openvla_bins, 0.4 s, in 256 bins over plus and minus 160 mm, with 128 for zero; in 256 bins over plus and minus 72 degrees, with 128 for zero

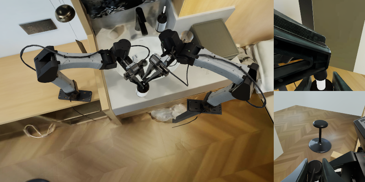R 41 -52 687, -71 70 -6, -70 -69 19, 19. L 34 -32 730, 63 76 -16, -78 60 -19, 26. Camera 980, 2 -30 -95

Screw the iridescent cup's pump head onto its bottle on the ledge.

130 129 131 126 136 146 21 128 125 126 127 123 111 0
